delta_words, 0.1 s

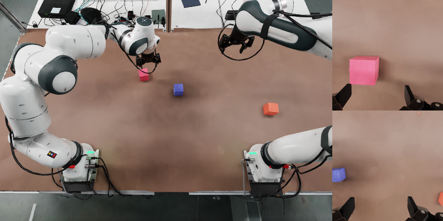R 328 684 583, 1 100 -6, 100 -1 1, 90. L -114 902 656, -3 100 2, 98 3 19, 90. Camera 1019, 0 93 36, 100 0 0

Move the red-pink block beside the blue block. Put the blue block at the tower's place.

R left 78 down 39 near 17 tipaway 1 L left 31 down 16 near 4 tipnear 1 tipright 2
